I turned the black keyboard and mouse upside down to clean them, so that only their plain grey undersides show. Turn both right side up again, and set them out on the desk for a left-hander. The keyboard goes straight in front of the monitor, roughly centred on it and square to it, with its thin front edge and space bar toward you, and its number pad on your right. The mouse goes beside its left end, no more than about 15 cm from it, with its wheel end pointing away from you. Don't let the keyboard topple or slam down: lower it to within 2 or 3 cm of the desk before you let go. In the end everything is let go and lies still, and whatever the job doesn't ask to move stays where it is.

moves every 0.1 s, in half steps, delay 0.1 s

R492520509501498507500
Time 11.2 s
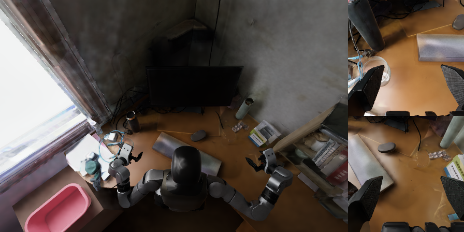C562 R602729317464560572591506541082e589716253 L450750331539558572589497455083e446747266

R484542521503496513500
R466576538506492526500
R452600549505486535500
R435610556502478534500
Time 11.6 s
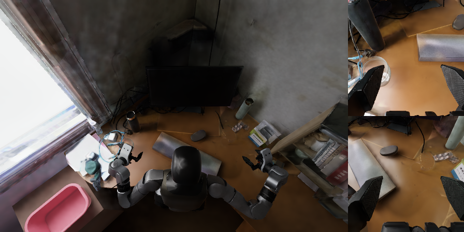C562 R599738321457553573589514543082e590721255 L450750331539558572589497455083e446747266

R427608559500472531500
R414598560496464524500e515540565
R406590559495456519500e512538581
R398576555493448511500
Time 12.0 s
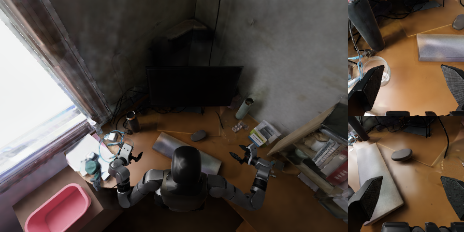C562 R586755333436542564576528558082e592731265 L450750331539558572589497455083e446747266

R394566550495442504500
R399558538494440492500
R406548530496440485500
R417536524499442477500
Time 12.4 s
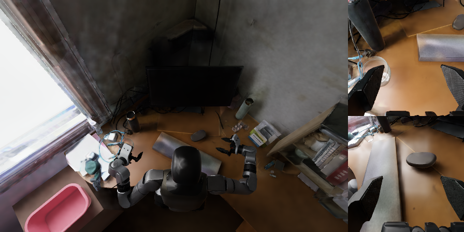C562 R567763344416539538551530581082e591737283 L450750331539558572589497455083e446747266

R424528521501442473500
R433522519505444468500
R441520520508446465500
R453520518511448463500e473474571
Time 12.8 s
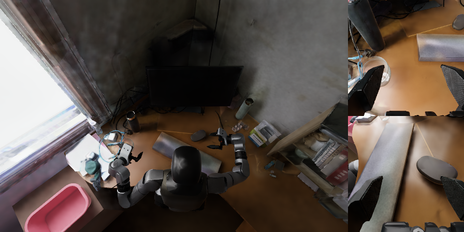C562 R553767349414551510524522595082e587738298 L450750331539558572589497455083e446747266

R460520517512450461500e472468567
R467520517513452459500
R470520517514454457500
R479518522517456455500
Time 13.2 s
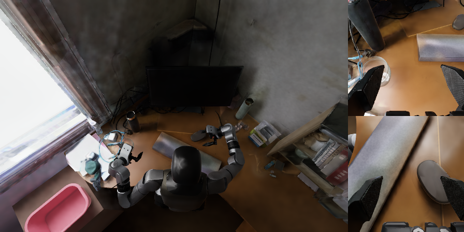C562 R545770352428568491499512599082e581734310 L450750331539558572589497455083e446747266

R486514527520458452500
R494512531522460451500
R498512533524462450500
R501510533525464451500e464460535
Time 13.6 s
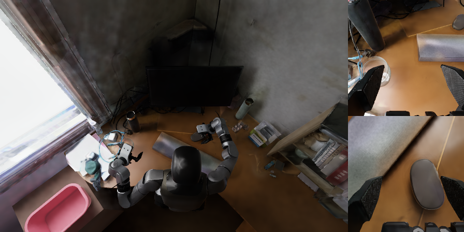C562 R542774356452586484477505597082e573730318 L450750331539558572589497455083e446747266

R502508537526464450500e463460530
R501506530520470458500
R502506524515478467500
R504496520512488480500
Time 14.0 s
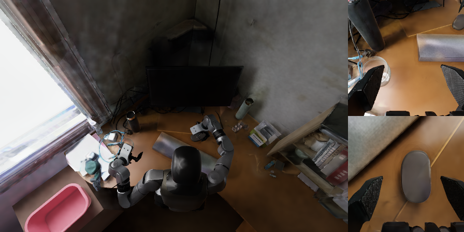C562 R542777360478597487459503591082e568726323 L450750331539558572589497455083e446747266

R501490514510492490500
R499486511507496496500
R496484511506496498500
R499486511506496498500
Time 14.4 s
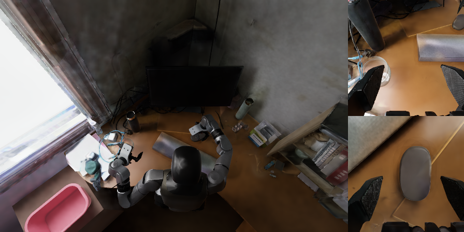C562 R543778361484598488457504590082e566726323 L450750331539558572589497455083e446747266

R497486513506496498500
R498490510
R499494506
R498496501
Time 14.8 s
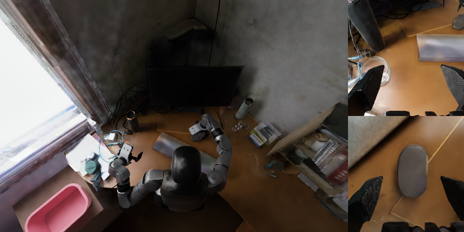C562 R543777362485598490456502590082e566725324 L450750331539558572589497455083e446747266

hold
hold
hold
hold
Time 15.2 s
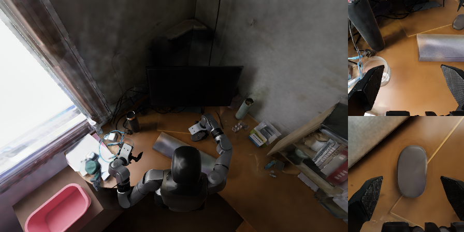C562 R542776362485598490455502589082e565725324 L450750331539558572589497455083e446747266

R500524503
R498544504
R501554504
R506548501
R506530501
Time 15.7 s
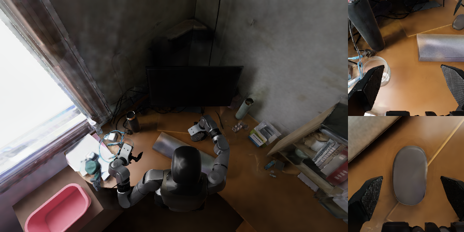C562 R541783363485598491455501589082e562727324 L450750331539558572589497455083e446747266

R503524497
R502524496
R499526496
R501524494
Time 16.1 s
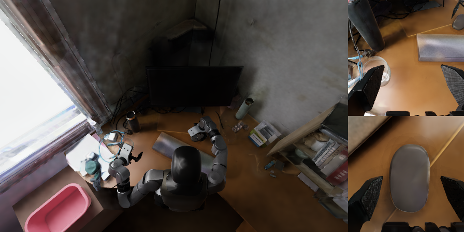C562 R542786364485598491455501589082e560729325 L450750331539558572589497455083e446747266

R501522494
R501520494
R501518494
R502518493
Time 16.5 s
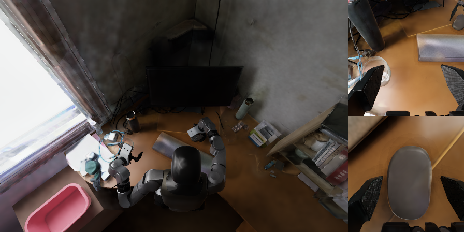C562 R541789364485598492455501589082e558730325 L450750331539558572589497455083e446747266

R502516493
R501512494499498498468
R501510494499498498468
R501508494497498500481
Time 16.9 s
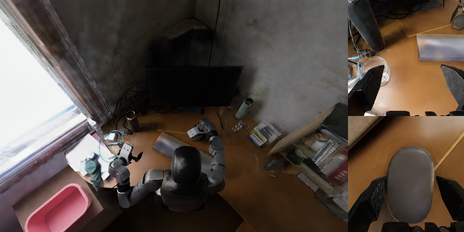C562 R541791363485598492455501589066e557731325 L450750331539558572589497455083e446747266

R501508494497498500489
R501508494497498500489
R501508494499500498489
R501506494e504502499
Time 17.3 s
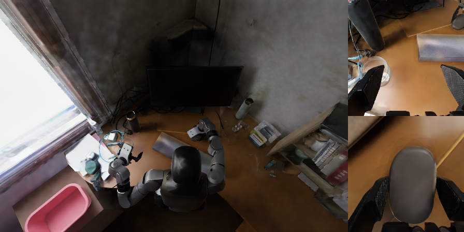C562 R541791363485598491454501589062e556731325 L450750331539558572589497455083e446747266

R501506494
R501508494
R501506494
R501506494
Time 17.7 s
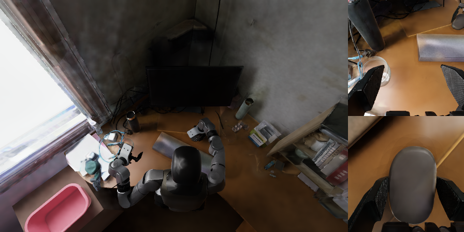C562 R541791364486599492454501589062e557730325 L450750331539558572589497455083e446747266

R501506494
R501506494
R501506494
R501482492 L510500502502504499500
R501460489 L521498506503510495500
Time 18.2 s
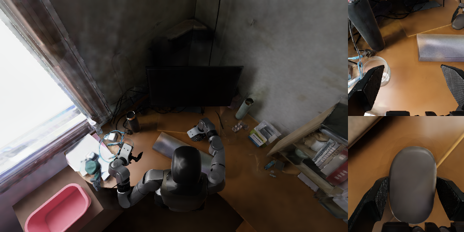C562 R542790363486599492455501589062e558730325 L451750331539558572589497454083e446747266

R479434484491508515490 L539498510505518491500
R450420484487514531490 L553496511507524489500
R439430488484524544490 L561496512509526485500e500500503
R437444492482528548490 L563494511509526485500e498500501
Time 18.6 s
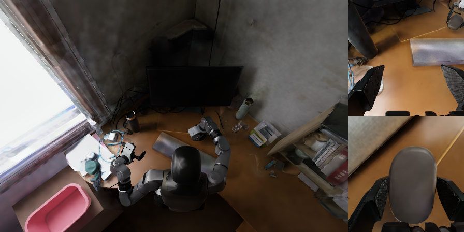C562 R539782360477596487461503592062e565728323 L457750333548553570584494446083e446749268

R438456497481530549490 L564492512508524481500
R442458496478530549490 L561488512508522478500
R445456496475530549490 L562488509507520477500
R446454497475530549490 L559488506505518475500
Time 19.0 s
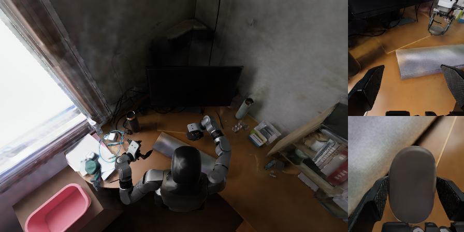C562 R530776359450585482477507597062e565729323 L467748335563543565575488435083e447751270

R449452498474530547490 L556488506504514473500
R452450498474528547490 L556488506503512472500e516518513
R452446498471526547490e506500498 L553486505503510472500e516516513
R452442498470524548490e504500499 L554484503502510470500
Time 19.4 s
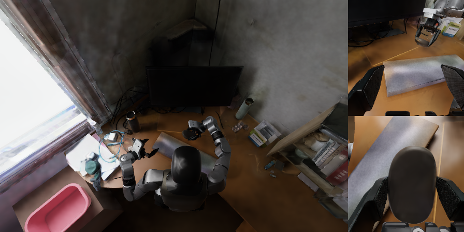C562 R522770358427565481492520598062e566731322 L476746337573530562568478430083e450755274

R459444497468524547490 L549482504499506470500
R464444501468524547490 L545482502496506470500
R466440499467522548490 L542484501494504471500
R467436501467520548490 L540486501493504472500e518512509
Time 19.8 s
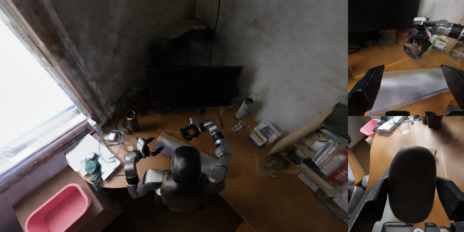C562 R516763357410541483500539592062e566733321 L483743338578516561562466429083e455759277

R470434501467518548490 L538486500490502472500e516510507
R473432502467516548490 L538484500489504470500
R476432502468514549490 L537484501489502470500
R478430502466512551490 L533488502487500475500
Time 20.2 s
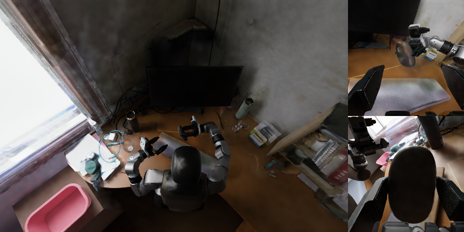C562 R511755357402514489499558581062e566736319 L489741339579506561556452433083e459761280

R484430503468512552490 L531492500485500476500e519508505
R490430503468510552490 L530492499483500476500e507502489
R494428502471508552490 L530488499484502474500
R495426504471506552490 L533480502487502472500
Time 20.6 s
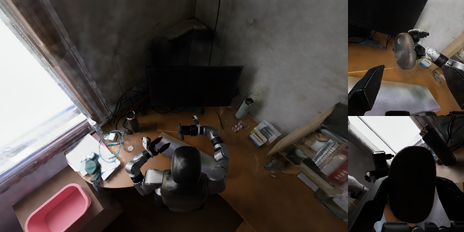C562 R509747358401485498487573567062e566740317 L492741340577502564551438441083e463763280

R500426503471506552490 L531484500486500473500
R503426503470506555490 L531484500484500474500e493494472
R504434502477504547490 L527484498487502477500e486492473
R504442502485504538490 L523482499492502481500
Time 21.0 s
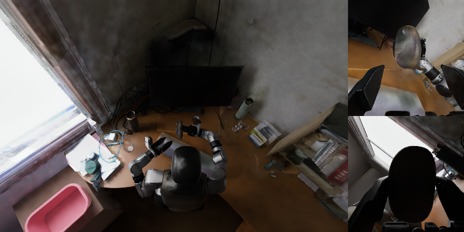C562 R508738358409458509469579553062e564745315 L496740342575499567544426450083e464763278

R504458502493502523490 L519482498499502486500
R503470497500500513490 L513488494501504492500
R503480497504498507490 L511490494502504496500
R502480496504498507490 L511490494
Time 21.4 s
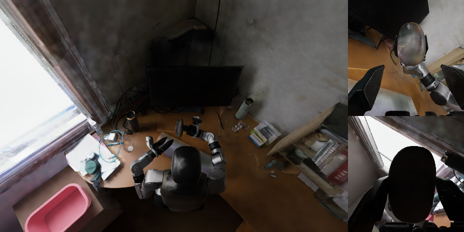C562 R509734359414450513461579548062e564747313 L497739342574496568540422452083e463763276

R503482497504498507490 L511490494
R502482496504498505490 L509494495
R502486496504500505490 L505496496
R500490497
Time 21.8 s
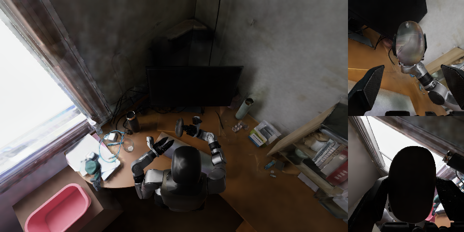C562 R509733359415448512460578548062e564747313 L498739342574495567538421452083e463763276

R501496502
hold
hold
L509498508
L518496516
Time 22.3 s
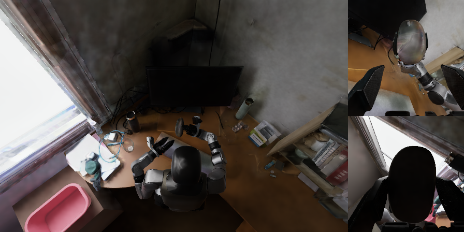C562 R509732359416447512459577549062e564747313 L499738341575495566538422451083e464763277

L523498522
L522502524
L519504523e497500515
L518504522e493498514
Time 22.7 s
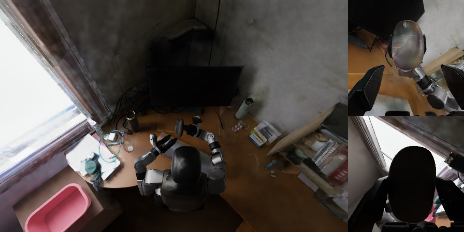C562 R509732359416447512459577549062e564747313 L503737344576493565537422450083e465764281

L516504520
L515502519
L511504517
L510504515
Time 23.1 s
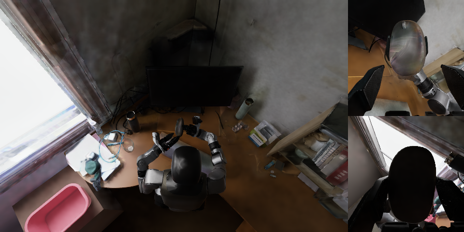C562 R509732359416447512459577549062e564747313 L506736347576494565537422450083e465764283

L508504516
L508504516
L507506515
L507506512
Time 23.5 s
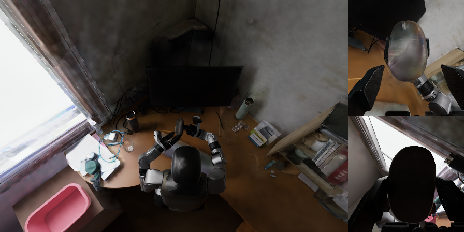C562 R509732359416447512459577549062e564747313 L508736349576494565537421450083e466764285

L506504511
L506504511
L504504512
L504504512
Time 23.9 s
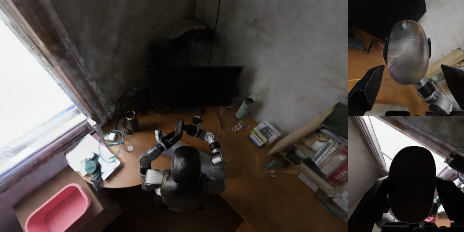C562 R509732359416447512459577549062e564747313 L510736350575494565537421450083e467764287

L504502512
L506502511
L506504511
L506504511
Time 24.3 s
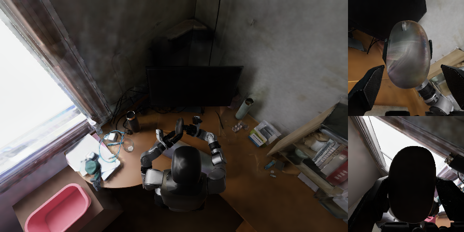C562 R509732359416447512459577549062e564747313 L511736351575494565537421450083e468765288

L504504512e496498508
L506502511e496498508
L506502511
L504502507500498503468
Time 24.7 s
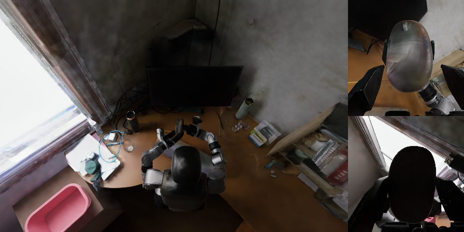C562 R509732359416447512459577549062e564747313 L512736352575494565537421451083e468765289

L501502507500498503468
L500500503500500500481
L503496500502502499488
L503496500503502500488
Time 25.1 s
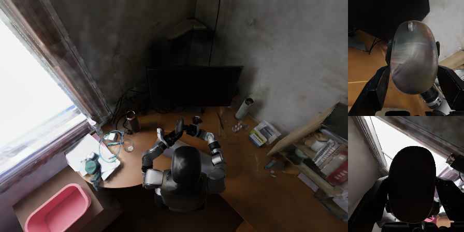C562 R509731359417446512458576549062e563747313 L512737353574496567538421452063e468764289

L503496500503502500488
hold
hold
hold
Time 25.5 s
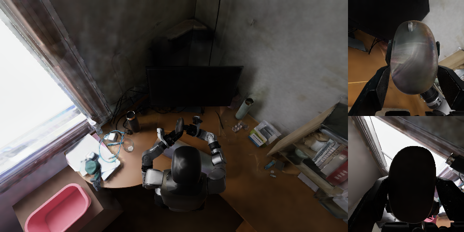C562 R509731359417446512458576550062e563747313 L512737353575496566538421452063e468764289

hold
R499502498499498498521
R499502498499498498521
R500500497500498500514
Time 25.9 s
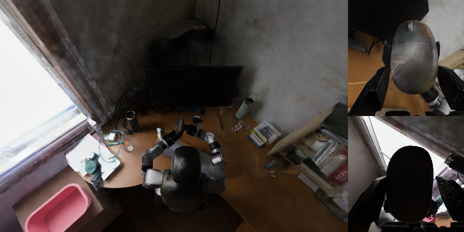C562 R509732359416447513459577549074e564747313 L512736353575495565538422450063e468764290

R502496499 L497504503
R502496499 L497504503
L497504503
L497504503
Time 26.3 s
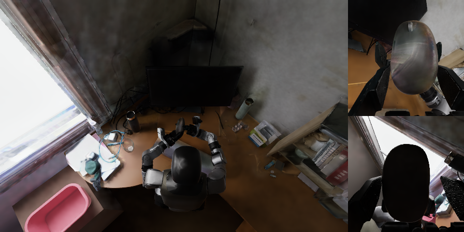C562 R509732359416447512459577549082e564747313 L512736353576494565537422450063e468764290

R539524491500502497500 L498502501
R579548480502502493500
R587558458508508475491 L483512501496496508490
R573552441512512461491 L468524503494494518490
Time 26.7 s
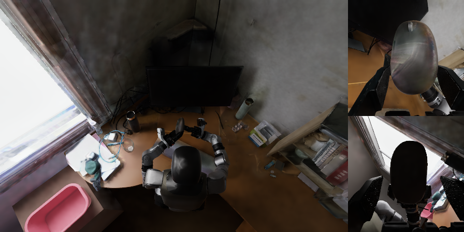C562 R520739356413453514466579551078e571747307 L511737353575497566539422451063e466764289

R556536429519514454487 L443540503489490534490
R544524431523514453491 L429552501486488543490
R542520432525516451487 L417558503484486550490
R545520435524518450490 L413560504482486548490
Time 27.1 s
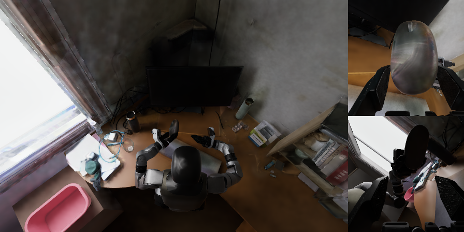C562 R529747344405477519492581558064e583746294 L502745353569517570559430459063e458761288

R548522435525518449487 L411560505484484550490
R547520438525518449491 L410560507484484550490
R549520440525518449487e520452401 L408560508485484551490e454460488
R550520441527518447490e507450401 L402562510483482552490e460462492
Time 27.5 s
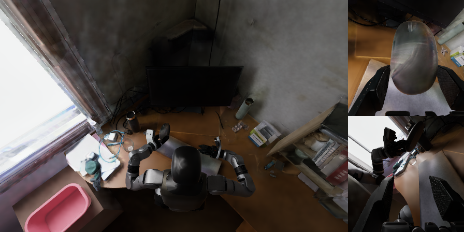C562 R538753331404506528523572565047e591738276 L487756353554544571581449471063e449755286

R554522443528518446487 L400562510485480554490
R558522445528516443491 L402562510486482553490
R557522446528516443487 L398566508483480555490
R559524446527516442491 L397566507483480555490
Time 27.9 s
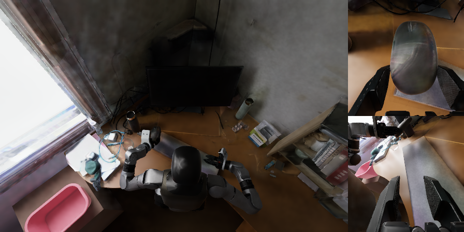C562 R547759319414530540550553568030e589729257 L472767354531565570595474482063e444750285

R560526443526516440487 L417572506487484544490
R562530439523516440490 L435578506494488533490
R559532436520516440488 L458572506498492520490
R558534432517514439493 L472562507502494512490
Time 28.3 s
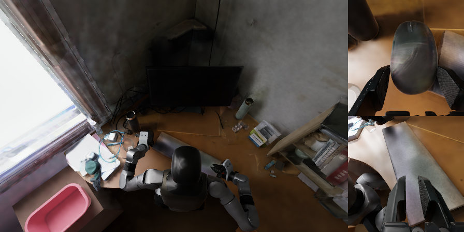C562 R557764309433549556572523566013e579724242 L461781354510575565599495490063e443749285

R558554435514512445490 L481542508502496506490
R559574436512512451493 L485528507504496505490
R543584452502506470500 L484512505504496505490
R525580464494502487500 L485504504
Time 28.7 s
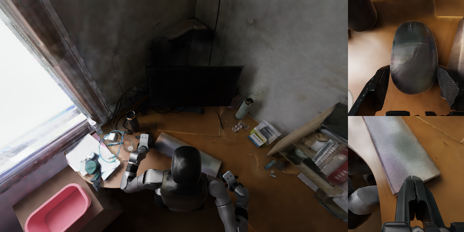C562 R567773301456558568580491559000e567725234 L460789355508575566600498491063e445751283

R511552476492500496500 L488500502
R505528475492502499500 L487500500
R502512477492502499500 L487500500
R502508480492502499500 L488500502
